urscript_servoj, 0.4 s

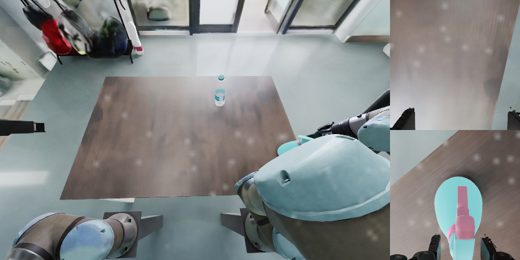R joints 27 -103 123 -104 -76 -115, 330 -520 179, 16 20 -97, -78 62 0, 42. L joints 81 -139 114 -94 -87 -8, 272 414 426, 48 -1 -88, -1 100 -1, 87. Camera 81 -4 754, 48 -3 -88, -3 -100 2
servoj([0.4654, -1.8052, 2.1493, -1.8171, -1.3297, -1.9995]) # right
rq_move(134) # right
servoj([1.4200, -2.4251, 1.9880, -1.6451, -1.5174, -0.1323]) # left
rq_move(1) # left

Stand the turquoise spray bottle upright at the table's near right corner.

servoj([0.4169, -1.8451, 1.9631, -1.5775, -1.3388, -2.0484]) # right
rq_move(0) # right
